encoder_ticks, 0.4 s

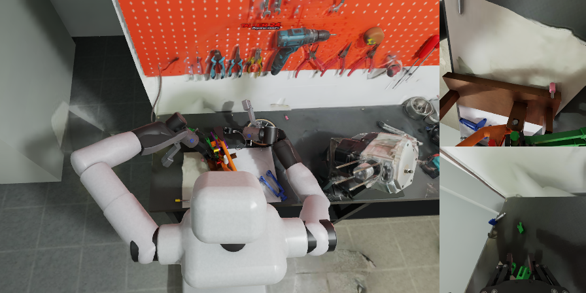R joints 33 24 -34 -73 78 48 11, 545 11 80, 36 85 -39, 37 -52 -77, 25. L joints -98 39 116 -91 99 -39 37, 392 38 104, -11 -56 -82, 90 28 -32, 14. Camera -117 42 1152, 47 -3 -88, -5 -100 1
2425,2316,1661,1223,2935,2590,2177,25,933,2491,3367,1015,3174,1600,2468,14

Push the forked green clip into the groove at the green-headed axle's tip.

2522,2314,1540,1278,2767,2517,2288,25,933,2491,3367,1015,3174,1600,2468,0
